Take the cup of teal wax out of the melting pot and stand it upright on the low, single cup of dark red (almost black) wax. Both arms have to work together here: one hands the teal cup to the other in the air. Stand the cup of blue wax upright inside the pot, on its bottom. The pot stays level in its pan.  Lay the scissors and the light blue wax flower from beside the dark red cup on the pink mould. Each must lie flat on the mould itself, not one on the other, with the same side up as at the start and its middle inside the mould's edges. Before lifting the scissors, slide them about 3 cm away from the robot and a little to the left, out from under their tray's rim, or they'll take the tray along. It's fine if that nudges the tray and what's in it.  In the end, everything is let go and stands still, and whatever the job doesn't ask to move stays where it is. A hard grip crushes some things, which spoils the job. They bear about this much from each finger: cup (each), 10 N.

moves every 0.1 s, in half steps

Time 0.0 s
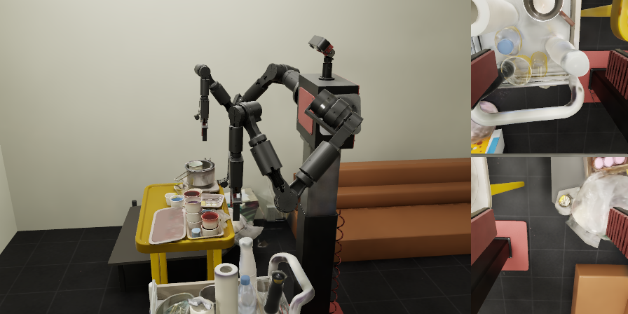C520 R459677805496600498488501599087e504646837 L501677587498600503490497599087e543650564

L497502512500500500460
L491502525500500502460
L486506555500502502460e486488501
L479510580502502502467e477484506
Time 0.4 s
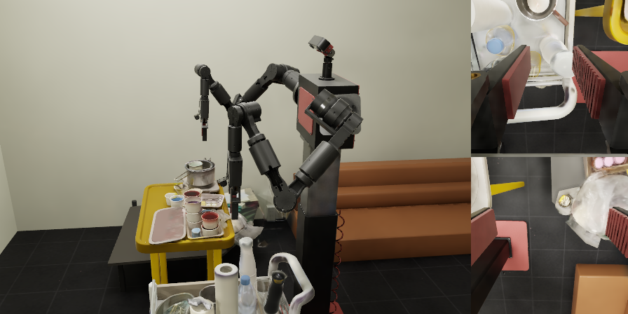C520 R459677805496600498488501599087e504646837 L500679595498600502489498599033e541650566

L475512600500502500486
L472514614
L471516626e457494562
L471516626e459490560
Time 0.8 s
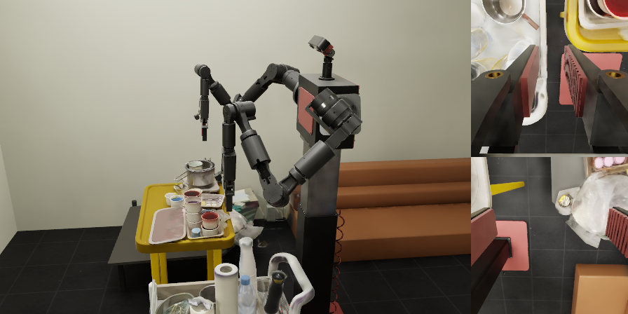C520 R459677805496600498488501599087e504646837 L495683617499600502488498599023e533649576

L471516622
L471514624
L473514626
L473514626
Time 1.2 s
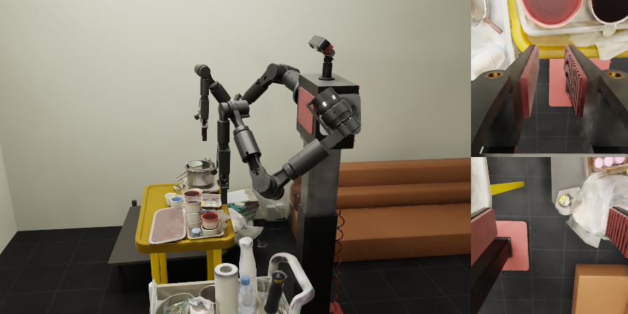C520 R459677805496600498488501599087e504646837 L490687641499600502489498599023e527647592

L475514626502506502500
L475514626502508502500
L477512626500510502500
L477512626498512502500
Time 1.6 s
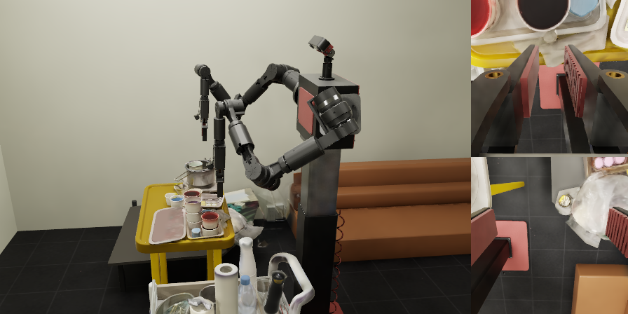C520 R459677805496600498488501599087e504646837 L485691665499600501493499600023e522643608

L477512626498512502500
L477512626500512502500
L477510624500512500500
L479508620498512500500e483432585
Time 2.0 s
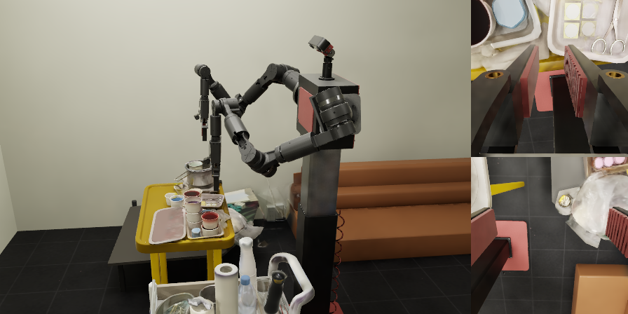C520 R459677805496600498488501599087e504646837 L481695690499600500501500600023e519635626

L484514599498510502500e487440569
L484520577500508502500
L491542551
L494558538
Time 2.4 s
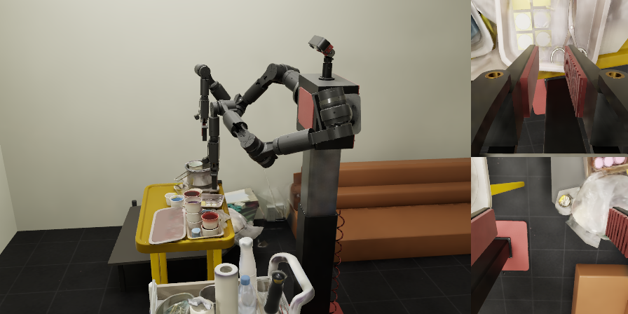C520 R459677805496600498488501599087e504646837 L478702703499600500505500600023e519627637

L498550522e503494508
L499532514e496488502
L493512505
L495500506
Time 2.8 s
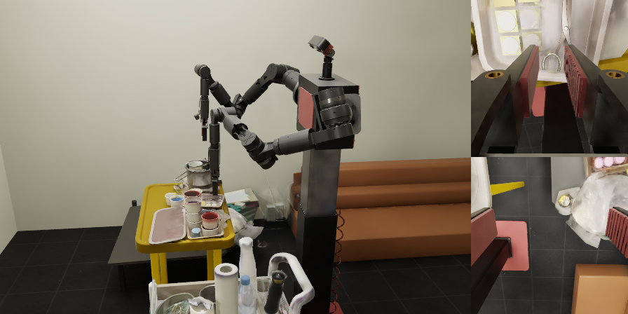C520 R459677805496600498488501599087e504646837 L479709705500600499506501600023e519627638

L497494506
L498494504
L496496504
L497496506
L498496504
hold
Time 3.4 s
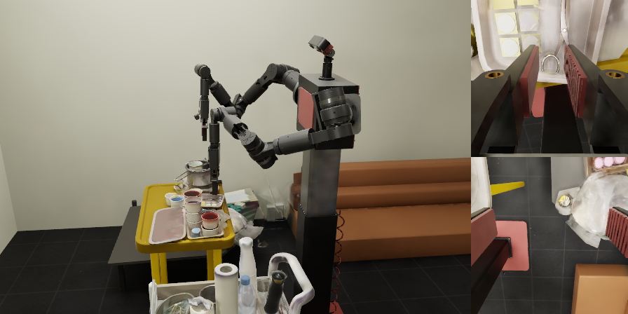C520 R459677805496600498488501599087e504646837 L478708706499600500506500600023e519627638

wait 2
L493506505
L487512511500502500500
L480524518
L475532524500502502500
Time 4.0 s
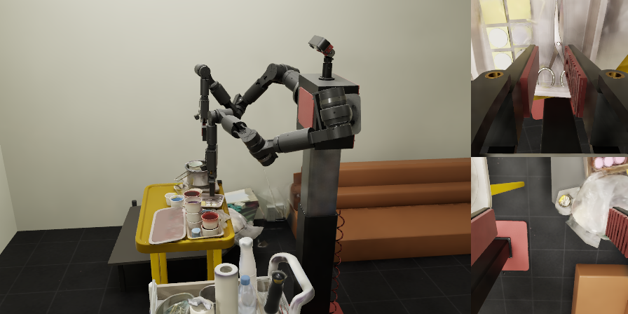C520 R459677805496600498488501599087e504646837 L475712708499600500507500600023e520625642

L484536514e505480525
L495536506e503488512
L498528500
L498520498
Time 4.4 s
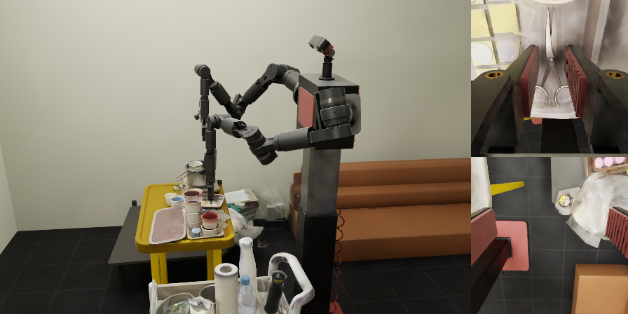C520 R459677805496600498488501599087e504646837 L473718710498600500507500600023e521623645

L500512498500500500495
L502506498500500498495
L500502500500500500495e494488501
L500500500500500500490e494488499
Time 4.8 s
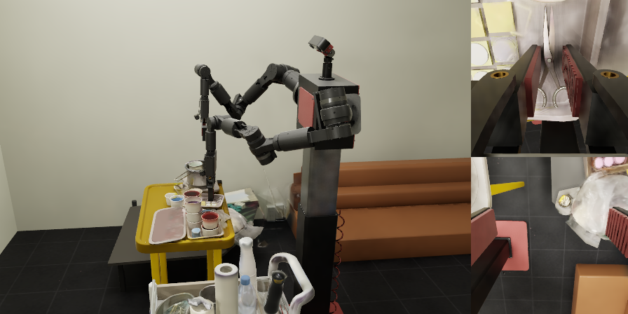C520 R459677805496600498488501599087e504646837 L473719710498600500508500600017e521623645

L500500498498500500495
L500502498498500500492
L500500500500500500495
L500500498500500500495
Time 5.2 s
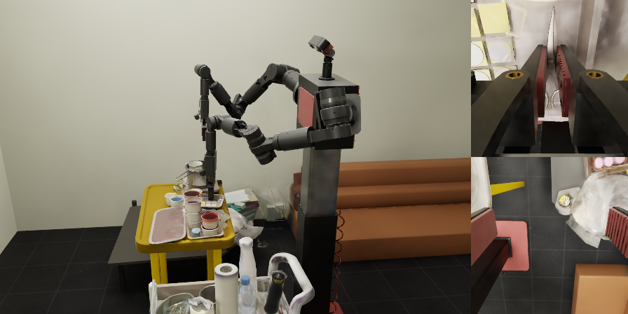C520 R459677805496600498488501599087e504646837 L473719710498600500508500600009e521622645

L500502498500500500495
L502502500500500500495
L502502500500500500495
L500502500500500500505
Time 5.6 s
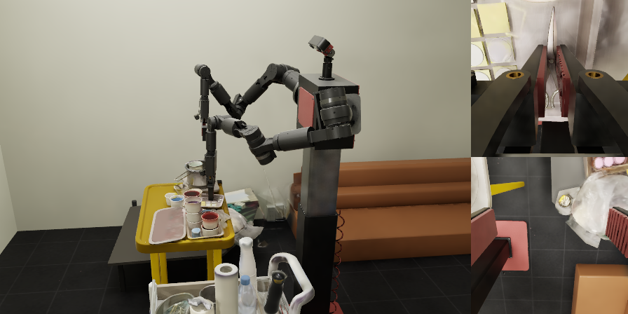C520 R459677805496600498488501599087e504646837 L473719710498600500509500600008e521622645

L500500498
L498496498
L496492498500498498500
L490492495500488498500
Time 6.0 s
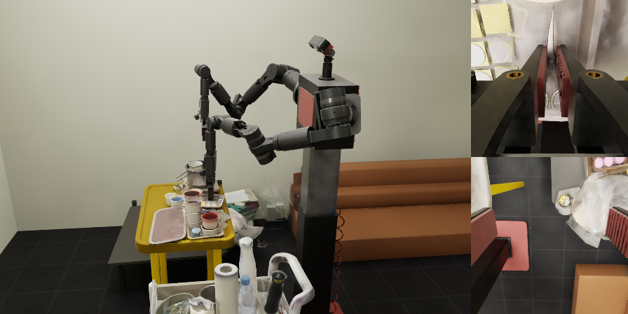C520 R459677805496600498488501599087e504646837 L473718709498600500506500600008e520622645

L483494492500482500500
L481498492500480500500
L481498492500478500500
L483498492500476500500e497476510
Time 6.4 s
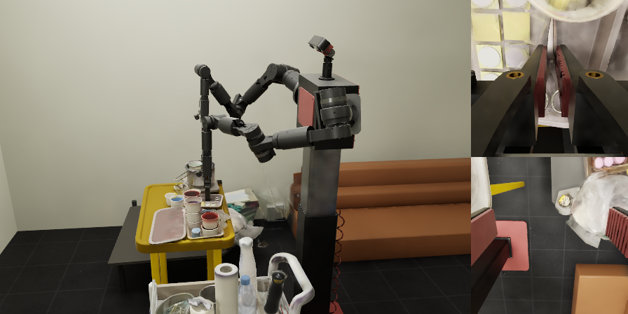C520 R459677805496600498488501599087e504646837 L469718708499600500491500600008e520620646

L483498494500476500500e499476512
L483496494498482502500
L485498494498486502500
L494500499500494500500
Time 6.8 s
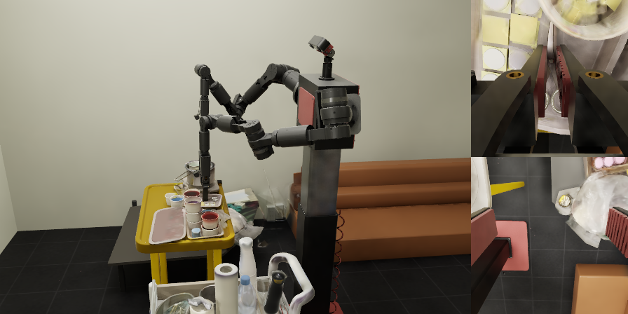C520 R459677805496600498488501599087e504646837 L466718706499600499479501598008e521617649

hold
hold
hold
hold
hold
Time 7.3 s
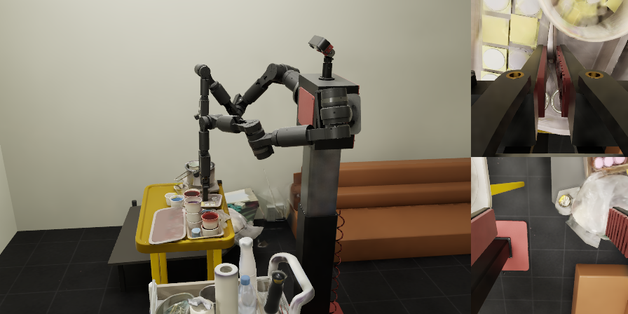C520 R459677805496600498488501599087e504646837 L466718706499600499478501598008e520617649

hold
L500486496
L501472494
L497446486500498500500
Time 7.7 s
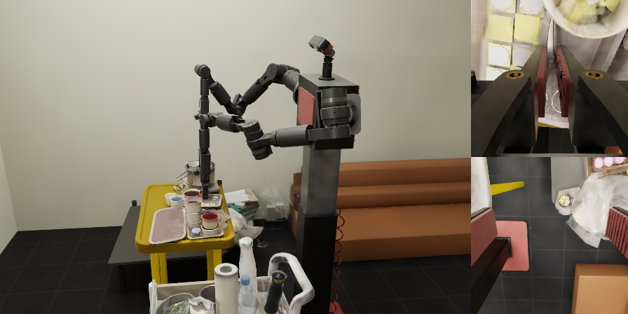C520 R459677805496600498488501599087e504646837 L467714706499600499478501598008e518616645

L494424477500494500500
L480404464500482500500
L471392451500470500500
L462396438500466500500e462450440
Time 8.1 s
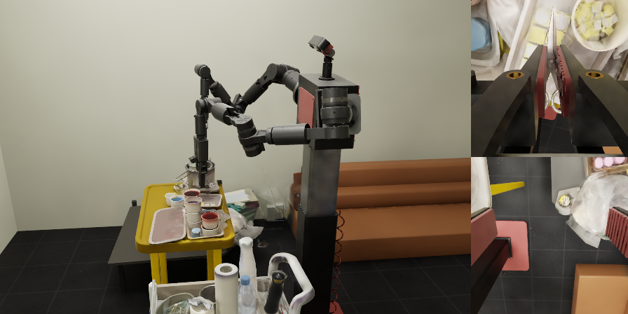C520 R459677805496600498488501599087e504646837 L463695698499600498463501593008e511609636

L459404429502464502500
L451430410500454502500
L449454396500448500500
L448478386502448500500
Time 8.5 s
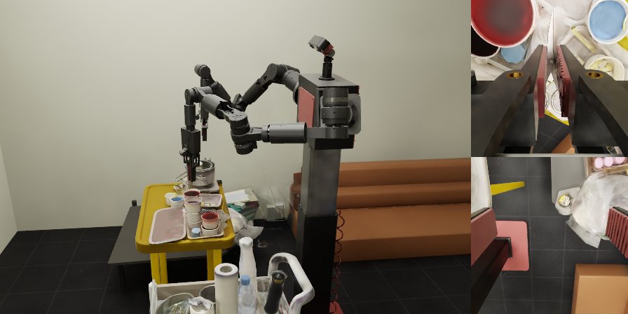C520 R459677805496600498488501599087e504646837 L454682680499600498433501575008e506603622

L448494382502448502500
L449502378500448500500
L449504378500448500500
L450506382500446500500
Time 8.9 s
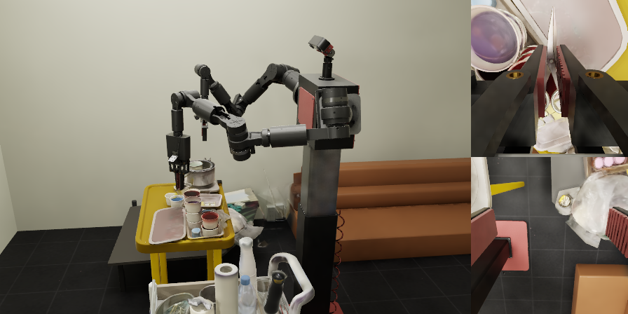C520 R459677805496600498488501599087e504646837 L444682656499600498410500544008e504604607

L450508384500448500500
L460524405500456500500
L470542422500464500500e507526473
L481574448500480500500e510544485
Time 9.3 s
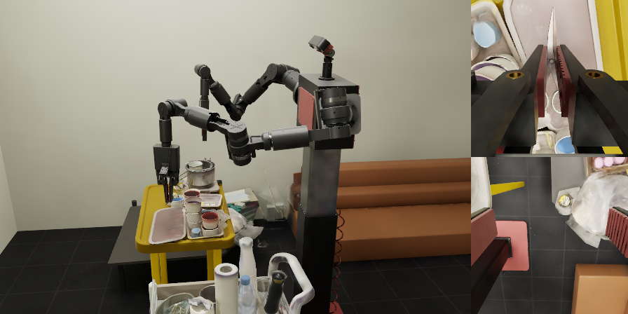C520 R459677805496600498488501599087e504646837 L435688637499600498401499516008e505607600

L489598469
L498610484
L499612488
L503586492
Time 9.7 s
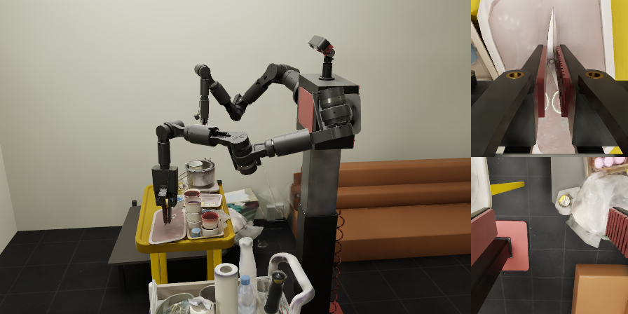C520 R459677805496600498488501599087e504646837 L434709634499600498401499515008e507616601

L505560494
L502540498
L502530500
L502514500500500500516
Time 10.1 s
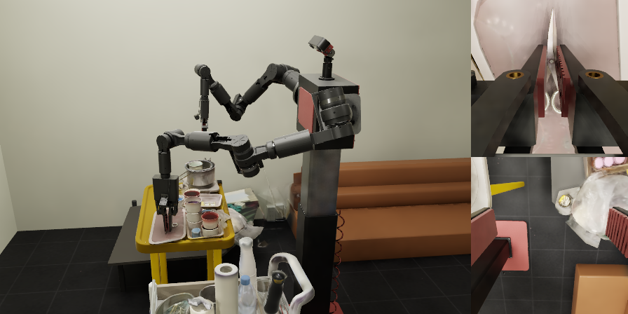C520 R459677805496600498488501599087e504646837 L434716633499600498401499515009e508619603

L502504500500500500516
L500500498500500500513
hold
hold
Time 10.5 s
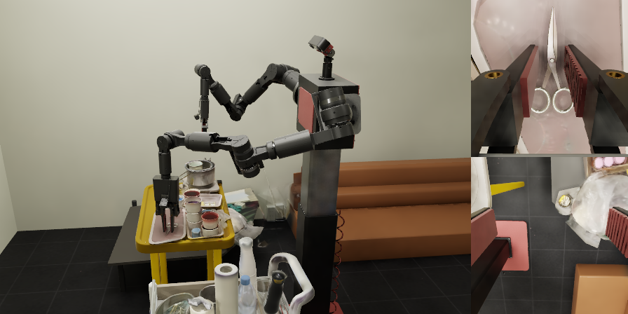C520 R459677805496600498488501599087e504646837 L435717634499600498401499515023e508619603

hold
L500488500
L500474500
L502442500
Re499488526 L500414504
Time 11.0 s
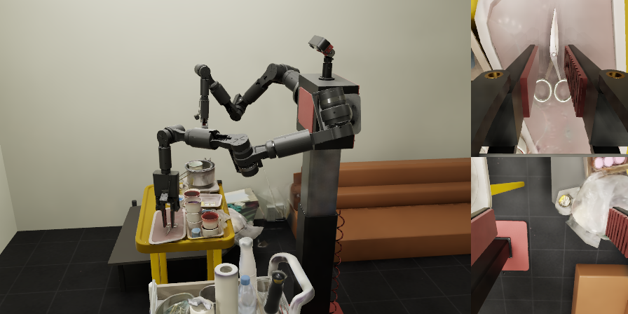C520 R459677805496600498488502599087e504646837 L435709634499600498401500515023e507616601

Re499484532 L499390508500502500533
L503380510500500500533
L513398526500502502524
L524420537500504502505
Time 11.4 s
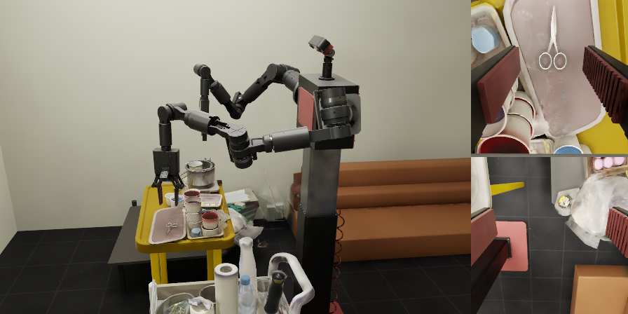C520 R459677805495600498487501599087e504645840 L437688637499600497401500515055e505608599

Re499482532 L544450557496508502500
Re498478536 L559470573492512501500
R499498488502502500495 L573486588492516501500
R499498472500508502495 L580494595492516503500e505526547
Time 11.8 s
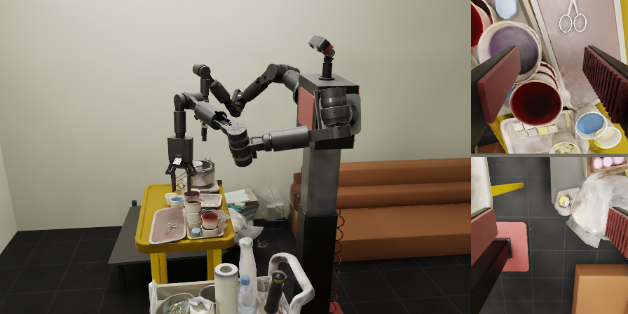C520 R459677804495600499489501599085e503642842 L449682652498600493402499522055e505609604

R495494433499516506495 L584498599492516503500e508526559
R492492405501522508500e471484451 L586500602492516501500
R489488378501526508500e463478432 L582502597492514501500
R488486368501528510500 L579504593492514501500
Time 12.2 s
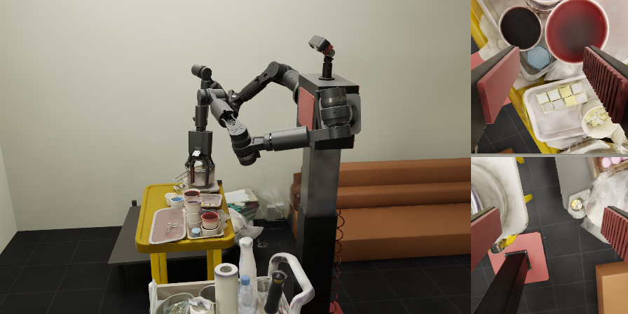C520 R457675785490599502509499600081e498641829 L466682672496599487405500531055e507613616

R490486362501528510500 L561520571492514501500
R490486362501530510500 L545534549494512501500
R493494381501526508500 L526562521496506500500
R493500399501522508500e491476429 L512584501
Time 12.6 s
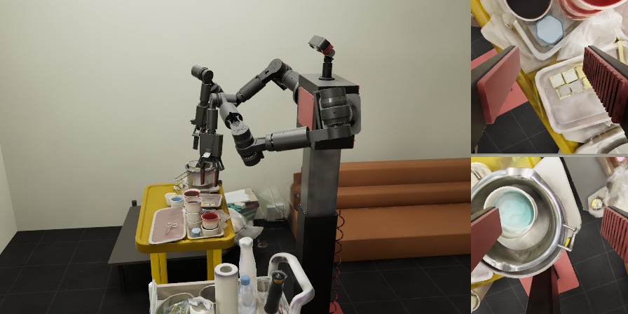C520 R455673759484598506530499596081e495638807 L474691680494598484407500537055e509616623

R493528429500512504500e500492464 L501594486
R491552449 L494596477
R495554471 L496570479
R498544484 L497546486
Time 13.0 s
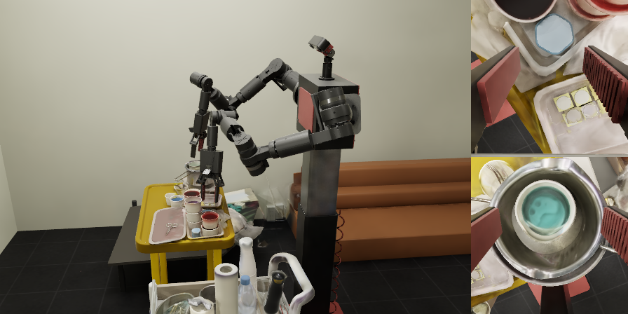C520 R453680750482598506532500595081e496639801 L474707677494598483407501538055e512624621

R501526494 L499520494
R502512498 L500506496
R500506500
R500506502
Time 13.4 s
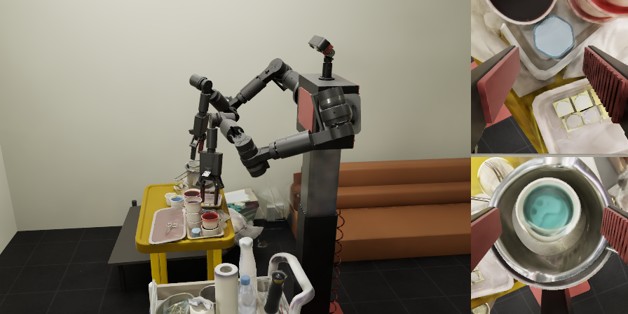C520 R453682749482598506531500595081e497640801 L473708677494598483407501537055e512625620

R500506502
R500506502
R500506502
hold
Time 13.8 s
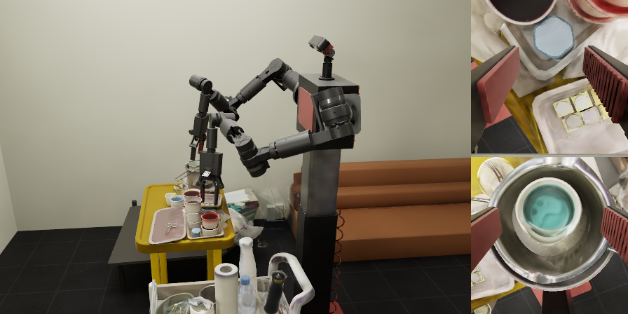C520 R453682749482598506532500595081e497640802 L473708677494598483407501537055e512625620

hold
hold
hold
L496510498
L495518493502498502500
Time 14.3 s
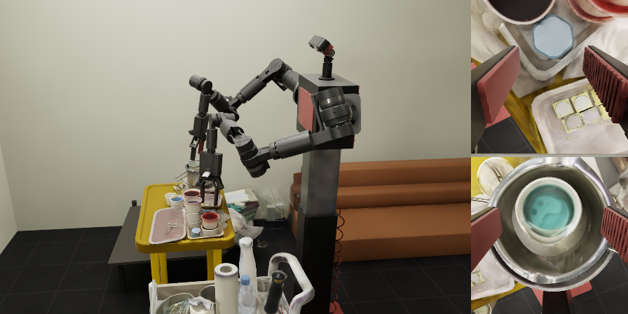C520 R453682749483598506532500595081e497640802 L473709676494598484407501537055e513625620

L493532487
L492546483
L493538487
L497526490
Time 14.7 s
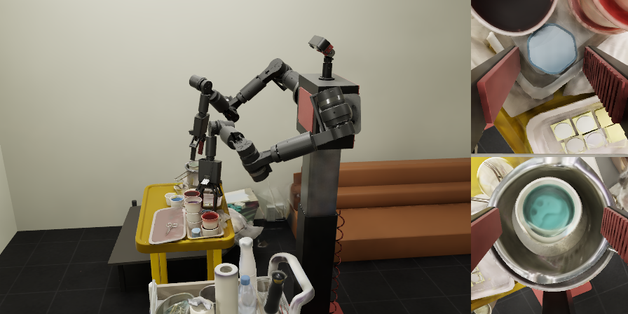C520 R453682749483598506532500595081e497640802 L472717674493599484407500537055e514628618

L498512496500500500495
L500506498500500500495
L500502500500500500494
L500500500500500500494
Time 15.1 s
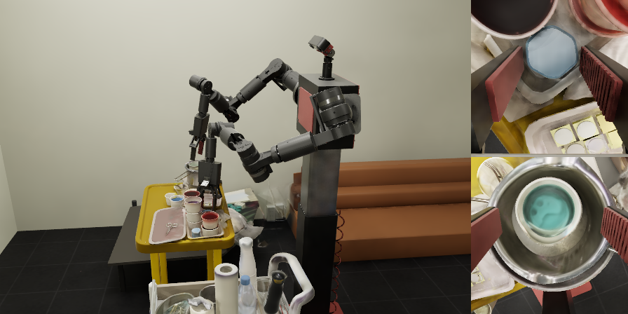C520 R453682749483598506532500595081e497640802 L471718673493599484407500537049e514629617

L500500500500500500495
L500500500500500500494
L502500500500500500494
L500500500500500500495
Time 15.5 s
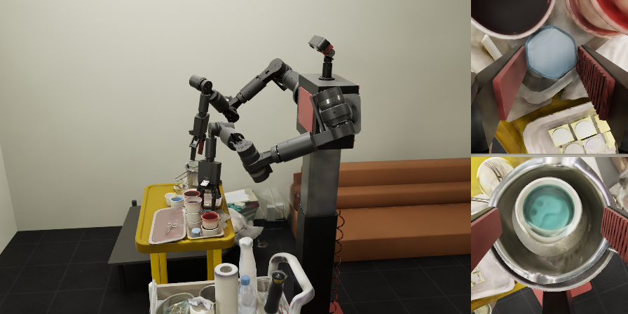C520 R453682749483598506532500595081e497640802 L471718674493599484407499537044e514629617

L500500500500500500495
L500500500500500500507
R500510500500502500500 L504486504
R498522500 L507474509
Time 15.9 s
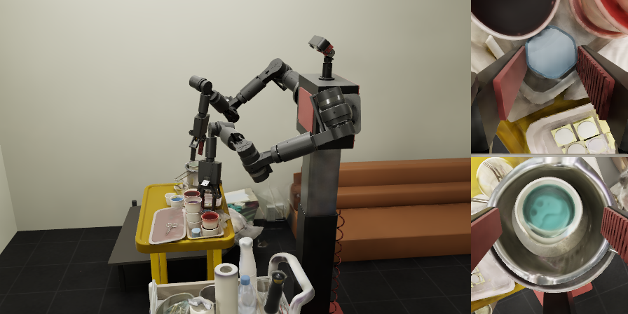C520 R453684749483598506533500594081e497640802 L472717673493598484407500536044e514628618

R494544499 L510448521
R492560501 L509424529
R496550504500500500495 L499410532500508500500
R498534504500500500495 L489406531500514500500
